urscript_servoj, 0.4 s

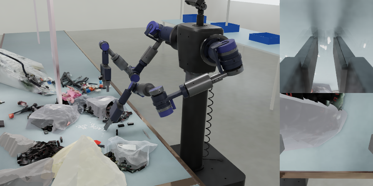R joints 119 -70 -68 -105 12 138 -5, 421 -467 123, 1 0 -100, 1 -100 0, 90. L joints 23 90 9 -73 -37 71 89, 535 -38 21, 52 -11 -85, 22 98 1, 16. Camera 941 1674 883, -32 -88 -34, -94 34 0
servoj([2.0726, -1.2199, -1.1845, -1.8336, 0.2114, 2.4144, -0.0821]) # right
rq_move(1) # right
servoj([0.3967, 1.5677, 0.1627, -1.2658, -0.6457, 1.2321, 1.5587]) # left
rq_move(211) # left

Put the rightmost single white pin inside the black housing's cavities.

servoj([0.3968, 1.5682, 0.1617, -1.2615, -0.6355, 1.2332, 1.5400]) # left
rq_move(215) # left
